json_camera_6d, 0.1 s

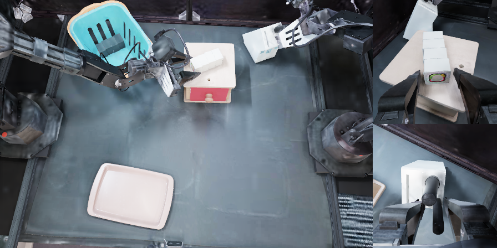R 291 -255 852, -23 -15 96, 90 -40 15, 26. L 18 -162 811, 87 -22 45, 39 86 -34, 49. Camera 827, 1 -36 -93
{"right": {"position": [0.291, -0.255, 0.852], "rotation": [-0.364, -0.902, -0.231, 0.903, -0.403, 0.151], "gripper": 0.026}, "left": {"position": [0.018, -0.162, 0.811], "rotation": [0.313, -0.466, -0.827, 0.387, 0.858, -0.337], "gripper": 0.049}}

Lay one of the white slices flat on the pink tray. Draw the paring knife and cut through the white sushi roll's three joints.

{"right": {"position": [0.291, -0.255, 0.852], "rotation": [-0.363, -0.902, -0.233, 0.903, -0.403, 0.150], "gripper": 0.024}, "left": {"position": [0.018, -0.162, 0.811], "rotation": [0.313, -0.466, -0.827, 0.387, 0.858, -0.337], "gripper": 0.044}}
